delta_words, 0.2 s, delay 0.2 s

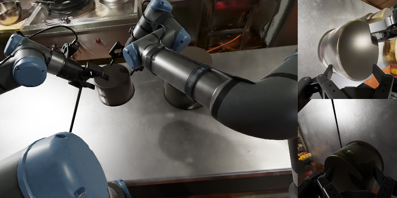R -176 542 603, -61 78 -12, 79 60 -11, 88. L -248 538 526, 59 78 19, 80 -59 -8, 88. Camera 827, -8 78 62, 99 10 0

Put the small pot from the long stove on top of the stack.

R right 11 up 14 away 4 tipleft 1 L right 19 up 11 away 8 tipaway 0
